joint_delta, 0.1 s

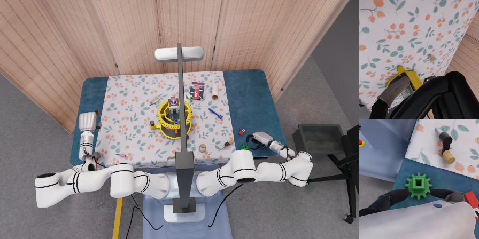R joints -4 -78 46 -43 7 -62 -107, 252 -431 49, -18 62 -77, 96 27 -1, 36, tips -9 96 123, -22 125 149, -26 82 95, -39 82 75, -57 86 66. L joints 4 -54 -33 -108 79 62 19, 381 438 258, 49 -44 -75, 86 10 50, 30, tips 16 93 116, 38 126 140, 39 81 90, 54 82 79, 65 87 60. Camera -183 14 1245, 48 -2 -88, -6 -100 -2

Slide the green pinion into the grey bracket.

R497494500495500507493507t500500499i500499500 L500499499502499501500507t500500499i500500500r500500500
